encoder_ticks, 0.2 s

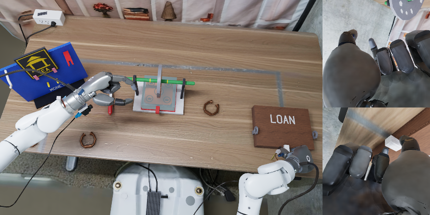R joints -77 -1 13 -126 -82 -60 36, 367 -511 48, 26 -1 -96, 3 100 0, 32, tips -62 -143 232, -59 -184 231, -28 -136 138, -7 -141 132, 7 -153 121. L joints 29 72 55 -98 -17 -46 9, 469 100 284, -12 -89 -44, 95 -22 20, 31, tips -65 147 221, -65 187 220, -32 148 126, -15 158 120, 5 161 111. Camera 110 -17 1036, 39 2 -92, 5 -100 0
1174,2034,2191,616,1115,1370,2454,32,-62,-143,232,-59,-184,231,-28,-136,138,-7,-141,132,7,-153,121,2381,2872,2674,934,1860,1521,2147,31,-65,147,221,-65,187,220,-32,148,126,-15,158,120,5,161,111

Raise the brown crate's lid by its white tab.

1180,2039,2193,632,1119,1376,2443,11,-58,-149,230,-57,-178,229,-28,-136,138,-7,-141,132,7,-153,121,2381,2872,2674,934,1860,1521,2147,34,-65,148,221,-64,186,220,-32,148,126,-15,158,120,5,161,111
